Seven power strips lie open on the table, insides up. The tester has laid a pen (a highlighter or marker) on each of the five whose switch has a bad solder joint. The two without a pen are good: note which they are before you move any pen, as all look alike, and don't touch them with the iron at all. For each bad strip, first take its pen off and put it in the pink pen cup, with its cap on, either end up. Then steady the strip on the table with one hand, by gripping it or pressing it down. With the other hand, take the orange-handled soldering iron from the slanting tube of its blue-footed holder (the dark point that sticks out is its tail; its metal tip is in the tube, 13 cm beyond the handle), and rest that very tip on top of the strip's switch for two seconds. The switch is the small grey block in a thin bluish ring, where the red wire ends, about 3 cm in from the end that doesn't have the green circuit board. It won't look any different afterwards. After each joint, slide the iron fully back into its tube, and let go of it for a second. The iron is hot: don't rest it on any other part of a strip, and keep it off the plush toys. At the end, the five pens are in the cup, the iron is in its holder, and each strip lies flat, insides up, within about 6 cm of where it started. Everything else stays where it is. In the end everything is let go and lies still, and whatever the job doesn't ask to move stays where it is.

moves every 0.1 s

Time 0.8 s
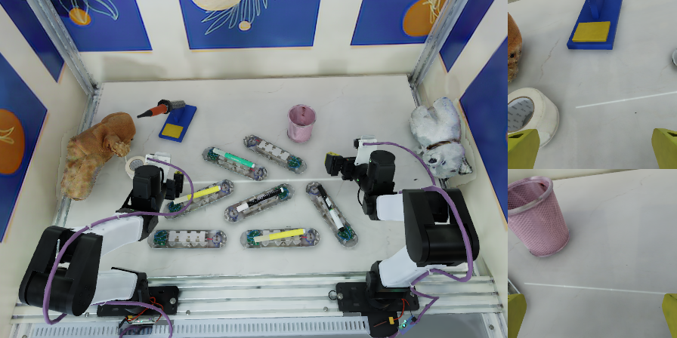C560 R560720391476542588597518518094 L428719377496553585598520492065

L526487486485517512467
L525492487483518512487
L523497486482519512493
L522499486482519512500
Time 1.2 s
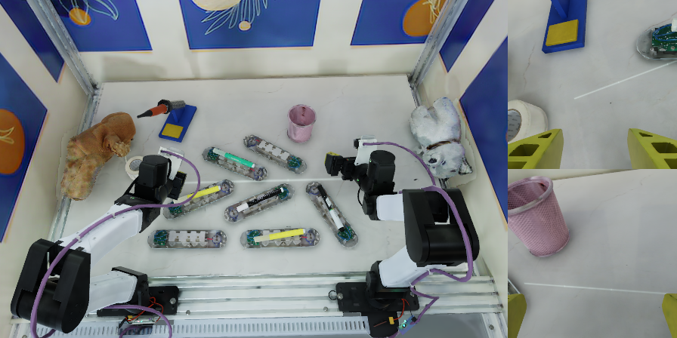C560 R560720391476542588597518518094 L434716375502563578593527476043

L522499486482520512500
L522500486481520512500
L521503485480520512500
L521506483479520512500
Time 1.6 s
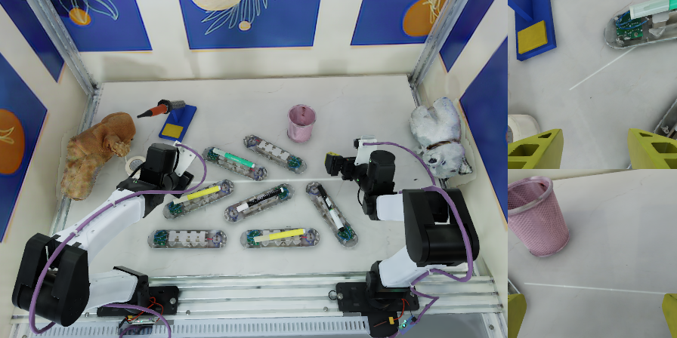C560 R560720391476542588597518518094 L441714373508576565583531454043

L521505482479520512500
L520504482479520512500
L519503482479520512500
L518503481478520512500
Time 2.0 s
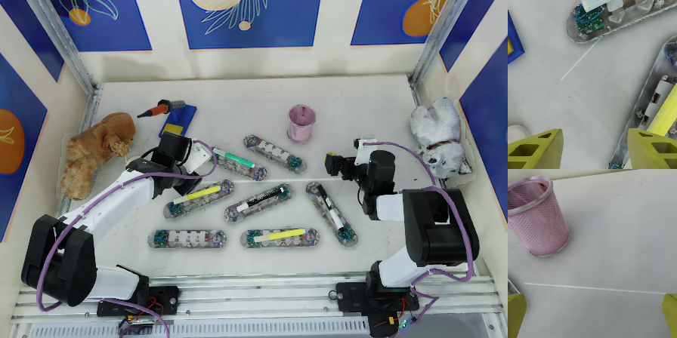C560 R560720391476542588597518518094 L447714371509585552571530437043

L518503481478520512500
L518503480478520512500
L517503479478520512500
L517503478477520512500
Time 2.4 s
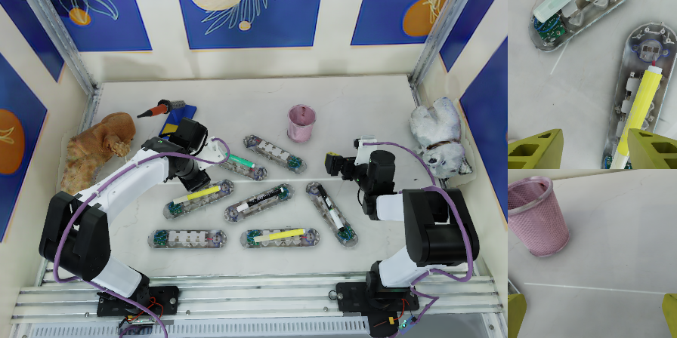C560 R560720391476542588597518518093 L454714370507594533553524419043

L516504479478519512500
L515506480478517512500
L509506481482513509500
L505508484485509507500
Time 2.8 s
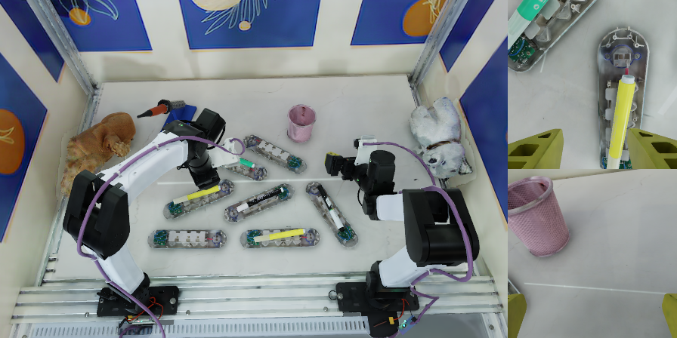C560 R560720391476542588597518518093 L460715369502598519539517410043

L502509486488506505500
L504508490490504504500
L505508491491504503500
L505507492492504503500
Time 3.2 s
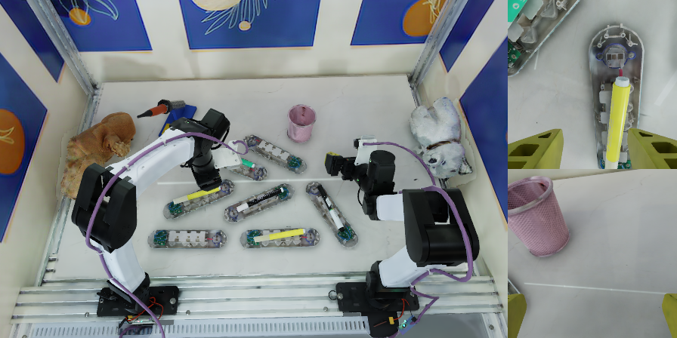C560 R560720391476542588597518518093 L461717369500599514537513408043

L505507493492504503500
L506507493492504503500
L504506492493503503500
L502504490493503502500
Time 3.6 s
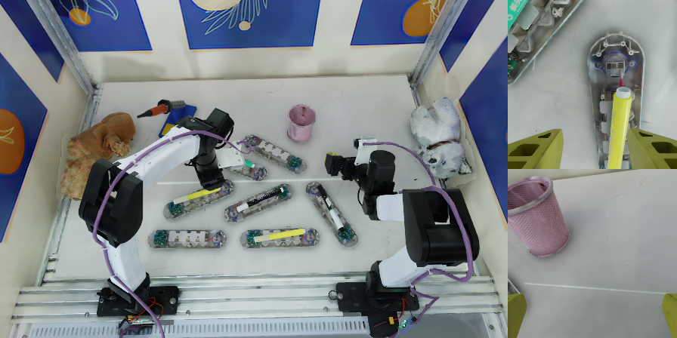C560 R560720391476542588597518518093 L463719370499599512535512407043

L501502490494502502500
L500501490494502502500
L500501490494502502500
L500501490494502502500
L500502490495502502500
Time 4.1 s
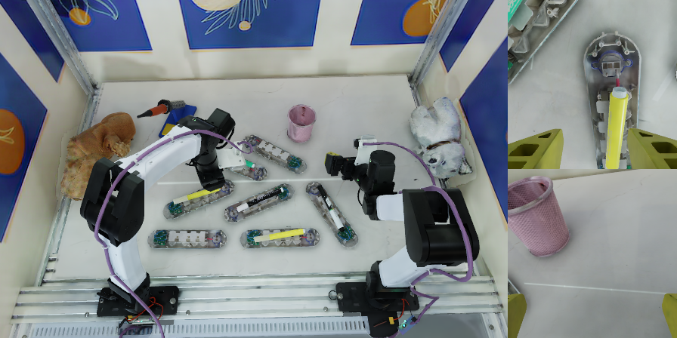C560 R560720391476542588597518518093 L463719369498599510534510407043

L499502492496501501500
L499501495
L499500498
hold
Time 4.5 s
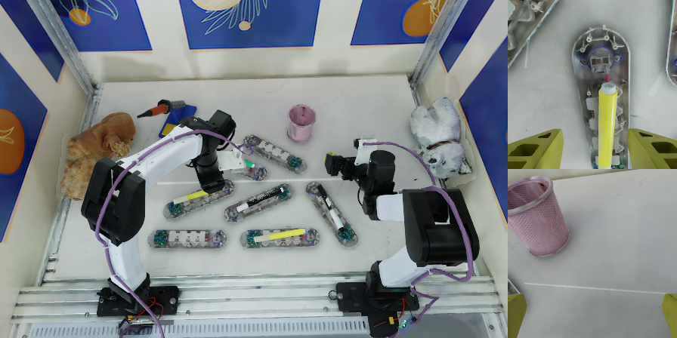C560 R560720391476542588597518518093 L463720367497600507533507406043

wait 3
L500505500499501501500
L499509498498501502500
L498515496496501503500
L498517494495501503500
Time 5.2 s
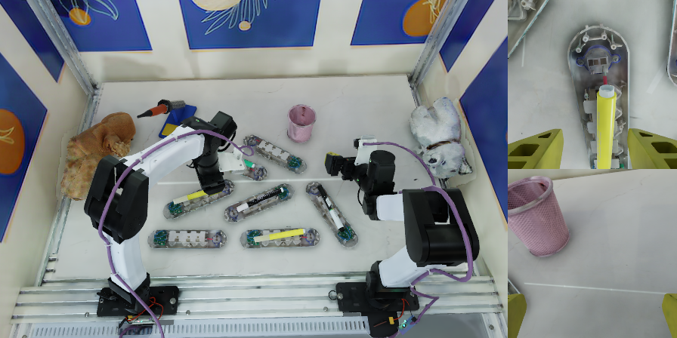C560 R560720391476542588597518518093 L463722367496600504533505406043

L498516494495501503500
L497515494496501503500
L498513494496501503500
L498512494496501503500
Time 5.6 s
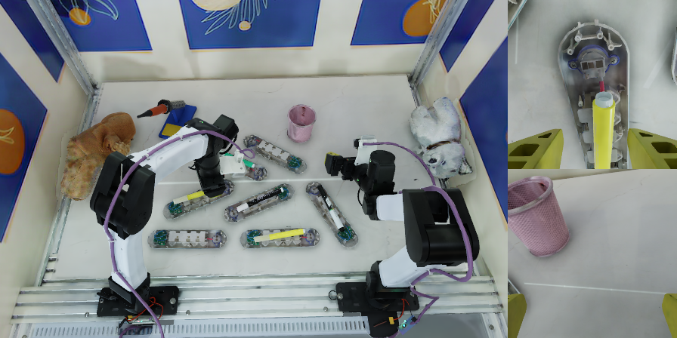C560 R560720391476542588597518518093 L462726366493600500532502405043

L498512494496501503500
L498509495497500502500
L498505496
L499502496
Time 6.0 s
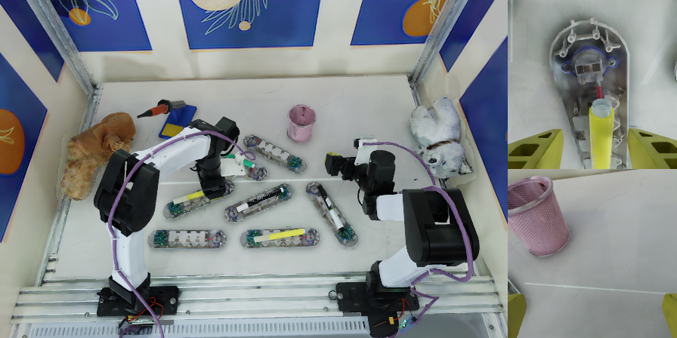C560 R560720391476542588597518518093 L462728366492600498532501405043

L499502496
L498502496
L498502496
L498502496499500501480
L498502496499500501480
L498502496499500501489
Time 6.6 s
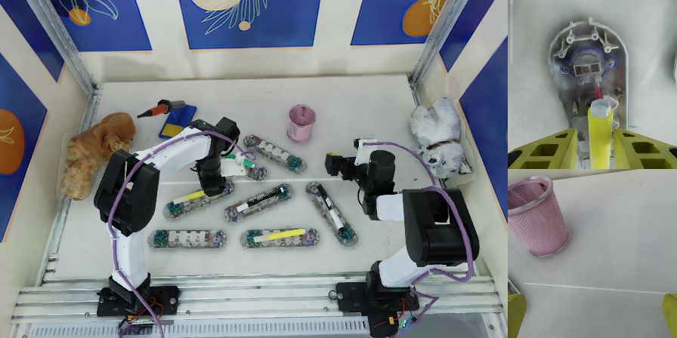C560 R560720391476542588597518518093 L462728366492600498532501405023

L498502497
L498501498
hold
L499503499
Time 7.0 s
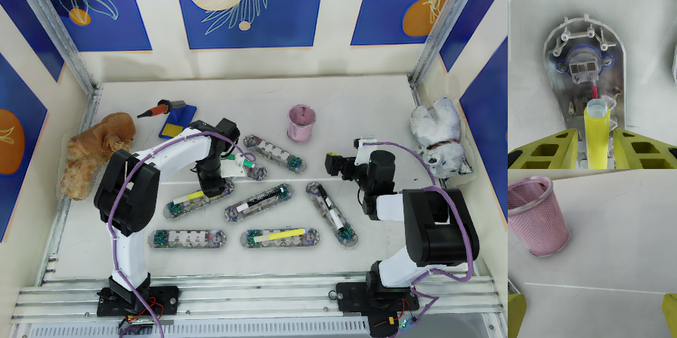C560 R560720391476542588597518518093 L462729365492600497532500405023

L498505498499500501500
L499505499
L500503501
L501502502
L501503502
L501503502
L501502502
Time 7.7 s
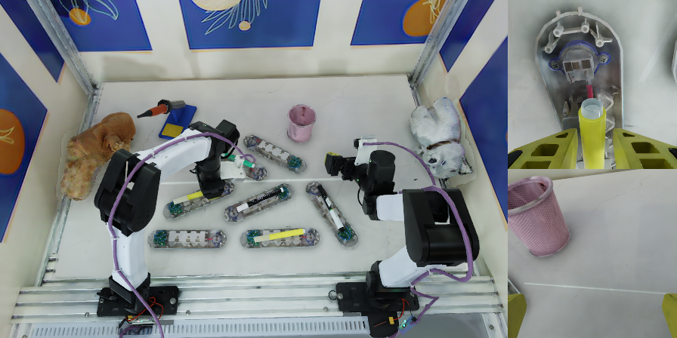C560 R560720391476542588597518518093 L462730364491599496532499405023

L501502502500500500485
L501501502500500500485
L501501502500500500493
L501500502500500500494
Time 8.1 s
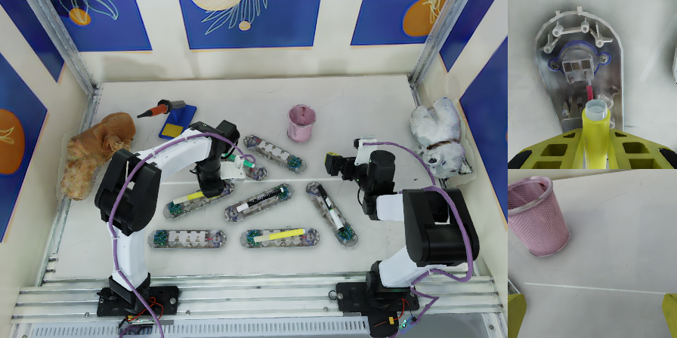C560 R560720391476542588597518518093 L462730364491599496532499405015

L501500502500500500494
L501500502500500500494
hold
L501500502
L501500502
